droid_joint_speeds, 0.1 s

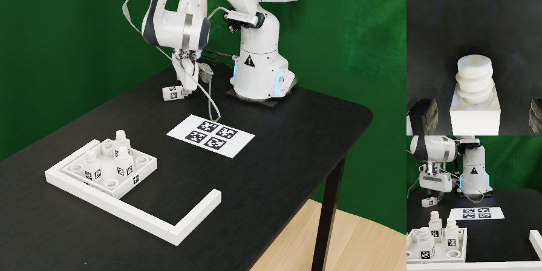R joints 26 30 -52 -168 128 154 -62, 130 -188 35, 11 -9 -99, 69 72 1, 59. Camera 1278 619 770, -71 -45 -55, -54 84 0

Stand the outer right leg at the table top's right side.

[0.01, 0.00, 0.00, 0.01, -0.05, 0.02, 0.05, 0.25]
